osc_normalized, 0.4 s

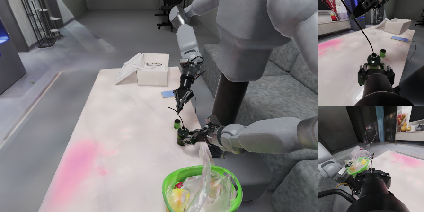R 270 123 221, 35 82 -45, 85 -48 -22, 2. L 228 95 41, 50 -61 -61, -78 -63 0, 58. Camera 396 708 713, -6 -79 -61, -100 7 0

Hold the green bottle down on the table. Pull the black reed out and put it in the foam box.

[0.087, -0.137, 0.201, -0.062, 0.036, -0.014, 1.00, 0.000, 0.000, 0.000, 0.000, 0.000, 0.000, -1.00]
